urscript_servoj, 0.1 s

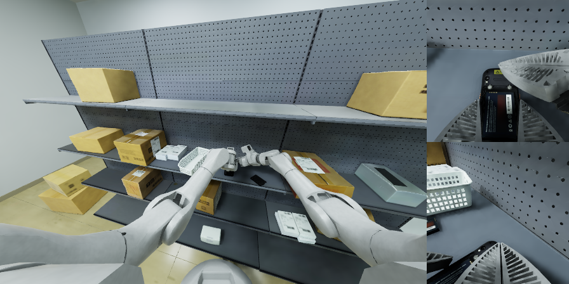R joints -37 -19 -16 -64 5 -29 40, 644 -121 44, 66 54 -53, 63 -77 0, 0. L joints 37 -10 30 -74 -36 58 39, 574 -94 36, 69 -16 -70, -22 -98 0, 56. Base. Camera -106 26 592, 89 0 -46, 0 -100 0
servoj([-0.6447, -0.3399, -0.2842, -1.1242, 0.0932, -0.5087, 0.6925]) # right
rq_move(255) # right
servoj([0.6444, -0.1809, 0.5261, -1.2990, -0.6333, 1.0057, 0.6763]) # left
rq_move(136) # left
set_base([0.000, 0.000, 0.0000])

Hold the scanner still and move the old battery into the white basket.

servoj([-0.6447, -0.3399, -0.2842, -1.1185, 0.0931, -0.5017, 0.6924]) # right
servoj([0.6330, -0.1566, 0.5581, -1.2934, -0.6905, 0.9839, 0.6985]) # left
rq_move(134) # left
set_base([0.000, 0.000, -0.0003])
